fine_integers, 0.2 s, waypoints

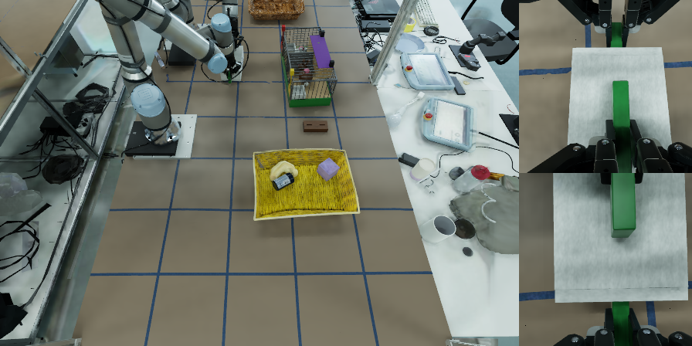R 273 -20 57, 1 18 -98, 100 -5 0, 15. L 280 99 94, -3 -47 -88, -100 6 0, 15. Camera 428 -1120 979, 0 50 -87, 100 0 0
27338,-2001,5733,-21876,-20712,-1913,1498,27953,9858,9432,18873,-19937,4698,1494

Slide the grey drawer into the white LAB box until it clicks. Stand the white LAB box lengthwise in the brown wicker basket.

27338,-2001,5733,-21802,-20817,-1887,3966,27979,9855,9442,18972,-19899,4751,0
